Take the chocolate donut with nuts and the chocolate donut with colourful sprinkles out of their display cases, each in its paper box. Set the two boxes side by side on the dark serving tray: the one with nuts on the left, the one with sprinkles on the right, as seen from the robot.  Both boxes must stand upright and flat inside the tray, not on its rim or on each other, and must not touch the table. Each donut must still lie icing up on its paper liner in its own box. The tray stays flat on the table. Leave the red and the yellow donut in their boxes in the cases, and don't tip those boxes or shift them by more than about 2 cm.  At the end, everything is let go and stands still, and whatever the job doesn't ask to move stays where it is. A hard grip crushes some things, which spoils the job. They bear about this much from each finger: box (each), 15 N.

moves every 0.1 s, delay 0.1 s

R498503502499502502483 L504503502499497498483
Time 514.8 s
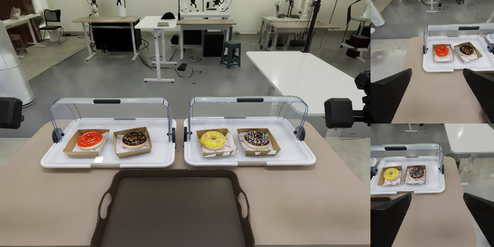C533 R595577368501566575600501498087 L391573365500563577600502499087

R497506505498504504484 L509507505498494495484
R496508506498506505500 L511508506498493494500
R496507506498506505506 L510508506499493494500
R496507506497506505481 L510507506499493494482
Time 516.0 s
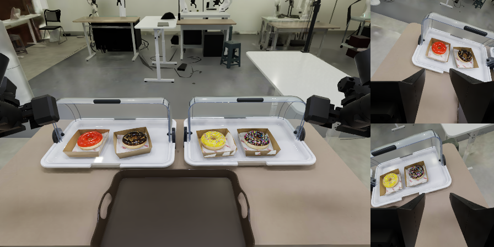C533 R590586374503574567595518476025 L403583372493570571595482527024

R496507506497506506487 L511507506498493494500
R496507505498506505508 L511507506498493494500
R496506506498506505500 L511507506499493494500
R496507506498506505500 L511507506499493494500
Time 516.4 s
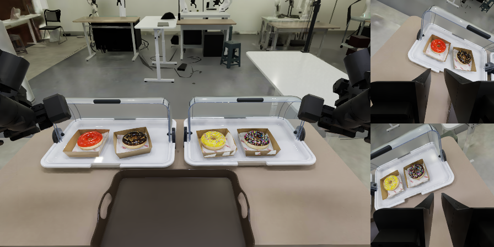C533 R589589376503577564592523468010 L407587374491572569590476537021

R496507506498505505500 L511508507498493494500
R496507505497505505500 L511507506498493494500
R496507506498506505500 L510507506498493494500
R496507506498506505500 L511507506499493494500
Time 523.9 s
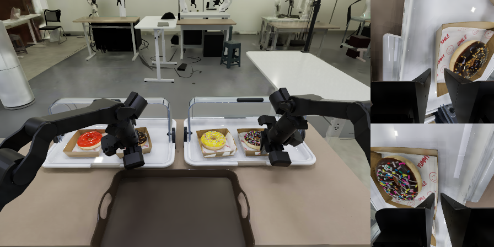C533 R565636408478592532502533406010 L454636410504590544472459587021

R499507503 L501507504500500500495
R499503502500500500495 L501502502501500500495
R499501501500500500495 L500500501500500500495
L500500500500501500495
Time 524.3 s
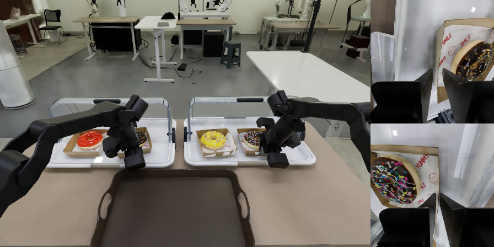C533 R565637409478592532502533406003 L454638411504590544472459587011

R501498501501500500505
R501499500 L500501499500500500496
L500499500500500500495
hold
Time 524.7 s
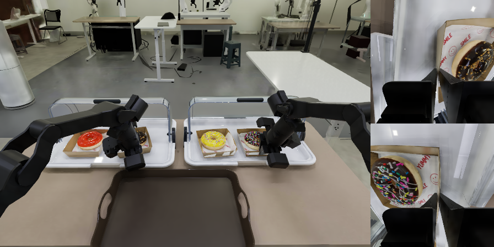C533 R565637409478592532502534406002 L454638411504590544472459587001

hold
hold
hold
R500499500500500500496 L500500500500500500496
hold
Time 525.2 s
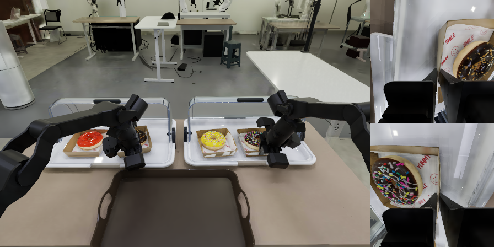C533 R565637408478592532502534406001 L454638411504590544472459587001

hold
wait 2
R500494499500500500509 L500494499500500500509
R500487499 L500487498
R499483498 L501483497
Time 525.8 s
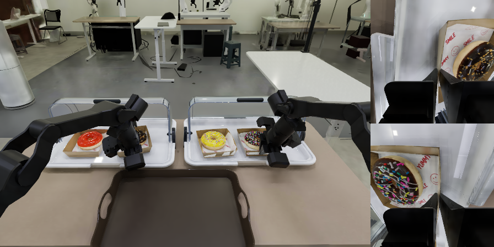C533 R565635408478592532502534406001 L454636411504590544472459587001

R499483498 L501482498
R500483491 L500482492499500499500
R500481485499500500500 L500480486497500499500
R500480482 L500479483497500499500
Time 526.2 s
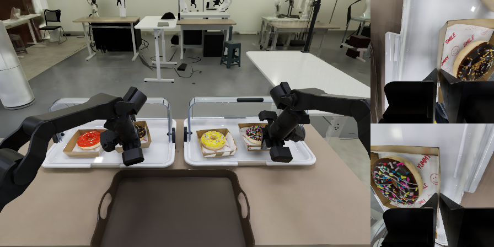C533 R565627405478592532503534406001 L454629408505590542472460588001

R500481482498500500500 L500479483497500499500
R499488489 L500488490
R500497496 L501496496
hold
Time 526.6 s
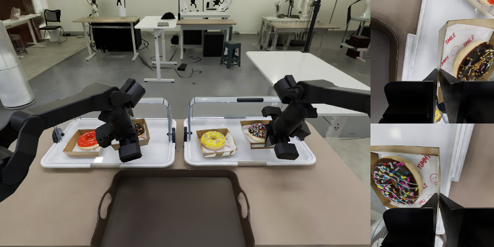C533 R565622401479593531503532405001 L454623403506591540472463589001

hold
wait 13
R491492491 L503492488
R484484483 L505484477500501500500
R474476472 L510476463500502500500
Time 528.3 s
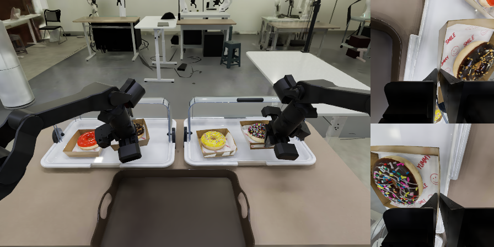C533 R562619398478593531503532405001 L455620399506592540472463589001

R469471467 L512471457500503500500
R471472467 L511472458
R473475470 L510475462500502500500
R482488479 L506488475
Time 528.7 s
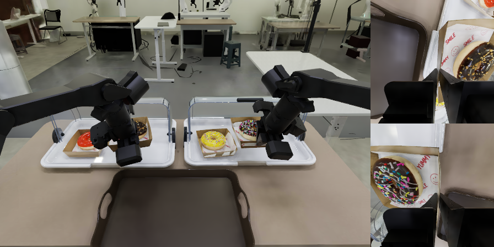C533 R551608385479593531503532405001 L460609383507591540475463589001

R488498486 L504498485500502500500
R491504490 L502504490
R491503490 L502503490500502500500
R490502490 L503503490500502500500
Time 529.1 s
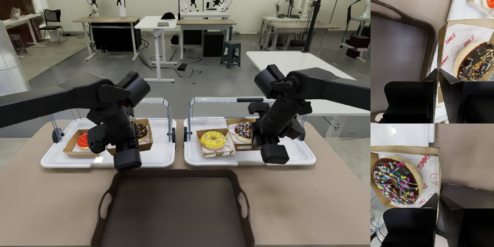C533 R546608380479593531503532405001 L461609378508591540477463590001

R490503489500501500500 L503503490500502500500
R491503489 L503504490500502500500
R491504490 L503504490
R491504491 L503504491500502500500
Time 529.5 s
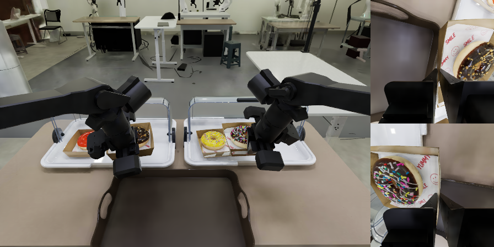C533 R542610376479593531502532405001 L462610374509591540480463591001

R490504490 L503504491500503499500
R491505490 L502505490500503500500
R491506490 L503506490
R491506490 L503507490500502500500
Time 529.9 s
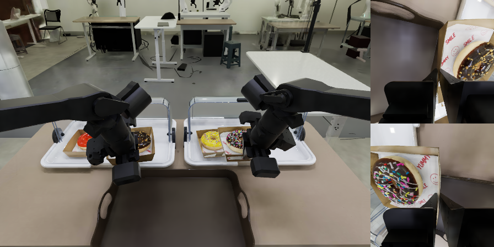C533 R539612372480593531502532405001 L463612370510591539482463591001

R491506489 L503507490
R491506490 L502506491500502500500
R492506491500501500500 L502506491
R492506490 L502507491500502500500
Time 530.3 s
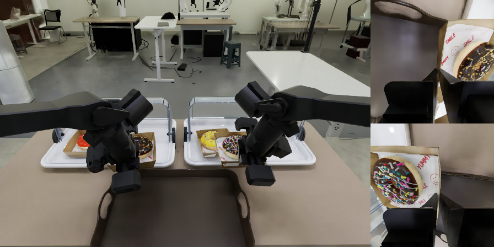C533 R535614368480593531502532405001 L464614366511591539485463592001

R491506490 L503506491500502500500
R491506491 L502506492500502500500
R492507491 L503506492500503500500
R491507490 L502507491
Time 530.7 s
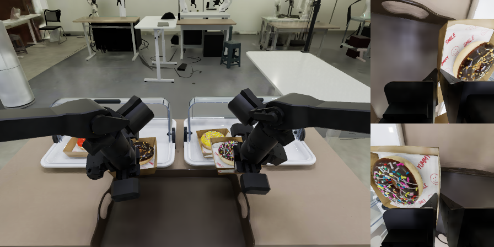C533 R532616364480593532502533405001 L465617362512591539487463592001

R491506490 L502507491500502500500
R491506490 L503507491500503500500
R492507490 L503506491
R492507491500501499500 L503507491500502500500
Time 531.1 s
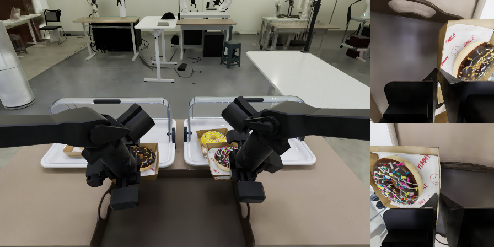C533 R529619361480593532502533405001 L466619359513591539490463592001

R492506491 L503507491
R491506491 L503507491500502500500
R491508490 L503506491500502500500
R491507490 L502507491500502500500
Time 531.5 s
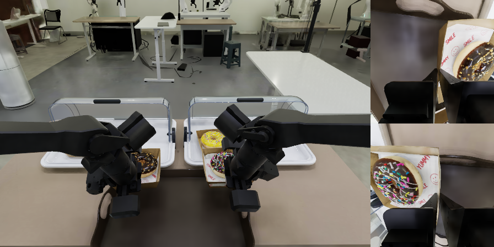C533 R525621357481593532501533406001 L467622355514591538493463592001

R491507490 L502507492500502500500
R492506491 L502506492500502499500
R491507490 L502506491
R491508490 L502507490500502500500
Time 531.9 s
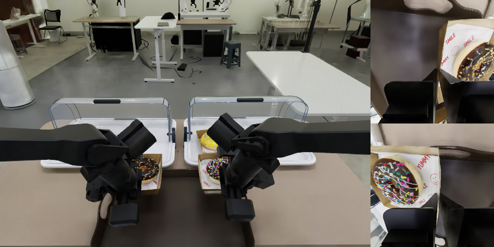C533 R522624353481593532501533406001 L467625352516591538495462593001

R492507491500501500500 L503507491
R492507491 L503506492500502500500
R492507491 L502506492500502500500
R492507490 L502506492500502500500
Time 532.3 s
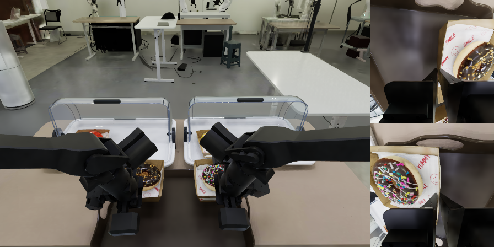C533 R518627349481593533501533406001 L468627348516591537497463593001

R492506492 L502505493
R495505494 L502504495500502500500
R496505495 L501505495
R496506495 L502506494
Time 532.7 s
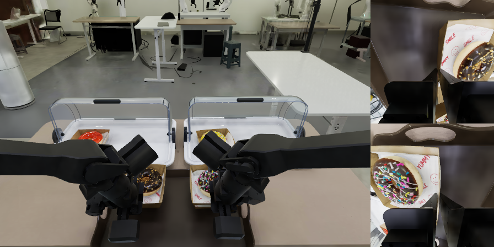C533 R516629346482593533501533406001 L469629346517591537498463593001

R496506495 L502506494
R496506495 L501505495
R496505495 L501504495
R498504497 L501503496
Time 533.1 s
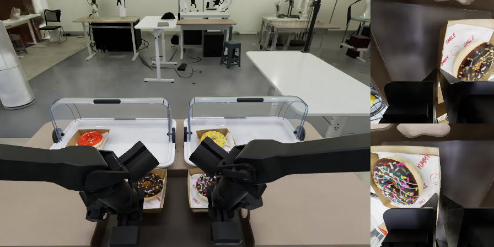C533 R514631344482593533501533406001 L469631344517591537499463593001

R499504498 L501504498
R499505498 L501504498
R498505498 L500505498
R499505499 L500505497
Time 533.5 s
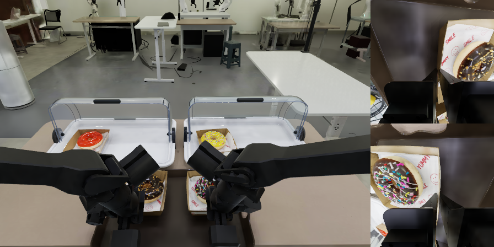C533 R514632344482593533501534406001 L470633343518591537499462593001

R499504499 L500505498
R499505498 L501505498
R499504499 L501505498
R499505499 L500505498
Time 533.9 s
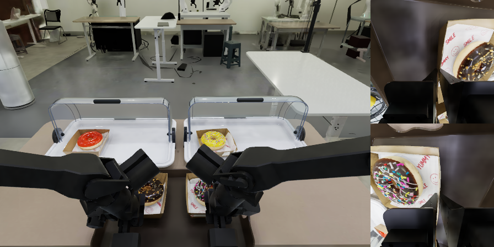C533 R513634343482593533501534406001 L470634342518591537499462593001

R498504498 L500505497
R499505498 L500505497
R500505498 L501504498
R499505499 L501505498
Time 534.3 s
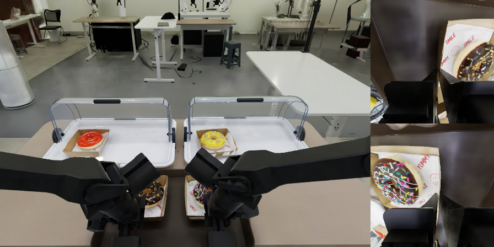C533 R512636342482593533501534406001 L470636341518591537499462593001

R500503499 L500503498
hold
hold
hold
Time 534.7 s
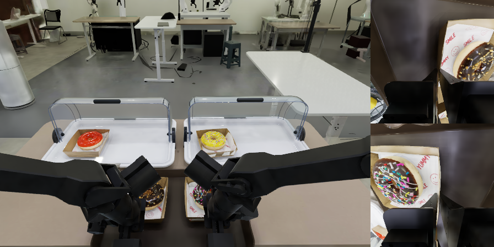C533 R512636342482593533501534406001 L470637341517591537499463593001

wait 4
R500500500500500500517 L501500500500500500517
R500500500500500500517 L500500500500499500517
R500500500500500500509 L501500500500500500508
hold
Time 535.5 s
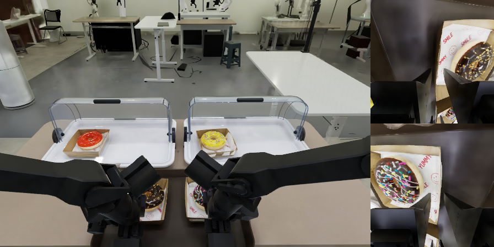C533 R513636342482593533501534406017 L470637341517591537498462593018

hold
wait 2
R501492497 L498492497
R503484494 L497483493
R506473489 L494473489
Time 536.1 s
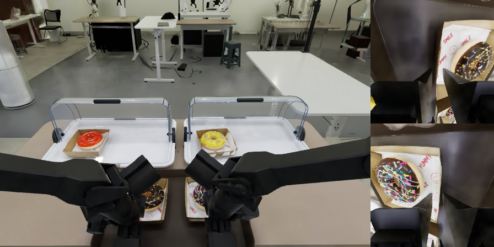C533 R513633341482593533501534406017 L469634339517591537499463593018

R507467487 L493466486
R517463491500500500540 L482463491500500500540
R528463497500500500540 L472463497500499500540
R537465500500500500540 L463466501500499499540
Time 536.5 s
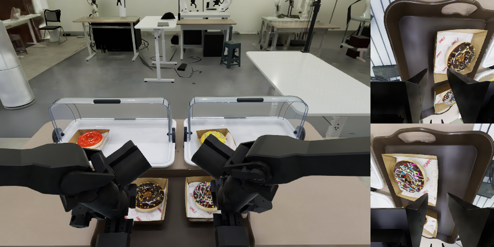C533 R520619338482593533500534406052 L463620336517591537498463593053

R540469499500500500533 L460468501500500499532
R534476500500500500519 L466475500500500500519
R526482500500500500505 L474482499
R512491499 L487491500
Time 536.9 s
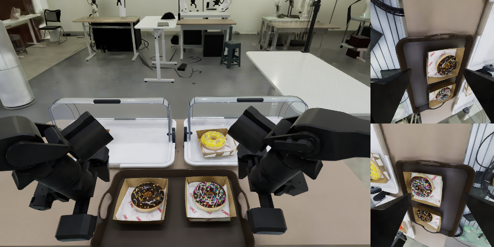C533 R533609338482592533499534406086 L450609336517591537498463593086

R504497500 L496496500
hold
hold
hold
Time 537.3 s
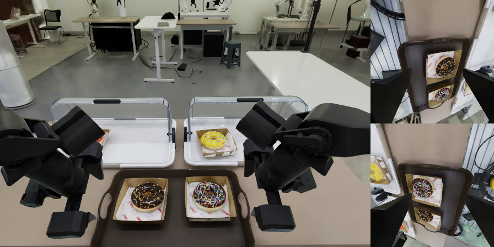C533 R534608338481592533499534406086 L449608336517591537498463593085

hold
hold
hold
hold
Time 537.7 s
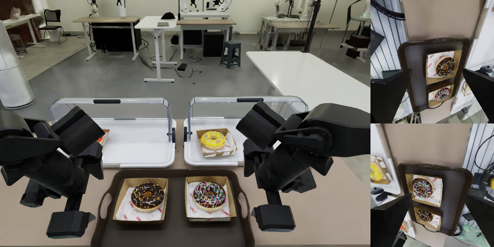C533 R534608338481592533500534406086 L449608336517591537498463593085

hold
hold
hold
hold
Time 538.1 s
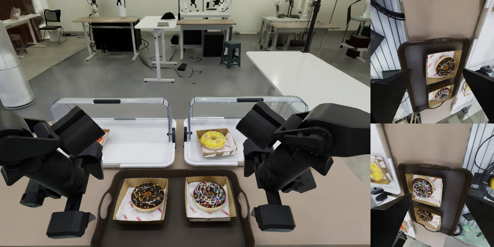C533 R534608338481592533500534406086 L449608336517591537498463593085

hold
hold
hold
hold
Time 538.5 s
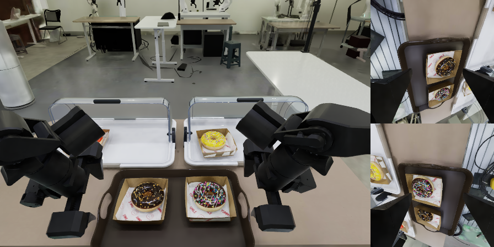C533 R534608338481592533500534406086 L449608336517591537498463593085

done
